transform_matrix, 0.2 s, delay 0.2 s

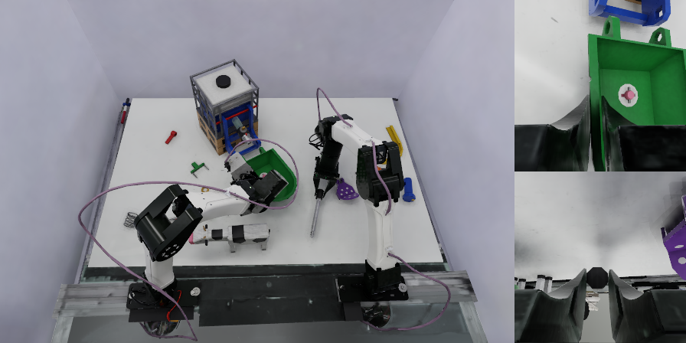R 315 -190 40, -35 10 -93, -29 -96 0, 22. L 338 52 80, 82 24 -52, 46 -81 35, 10. Camera -169 60 981, 52 -3 -86, -3 -100 2
right matrix: 0.892 -0.290 -0.348 0.315 -0.272 -0.957 0.101 -0.190 -0.362 0.005 -0.932 0.040; gripper: 0.022
left matrix: 0.342 0.463 0.818 0.338 0.528 -0.815 0.240 0.052 0.777 0.350 -0.523 0.080; gripper: 0.010

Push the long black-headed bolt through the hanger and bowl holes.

right matrix: 0.894 -0.291 -0.342 0.315 -0.269 -0.957 0.109 -0.189 -0.359 -0.006 -0.933 0.046; gripper: 0.000
left matrix: 0.343 0.463 0.817 0.338 0.529 -0.814 0.239 0.052 0.776 0.350 -0.524 0.080; gripper: 0.000
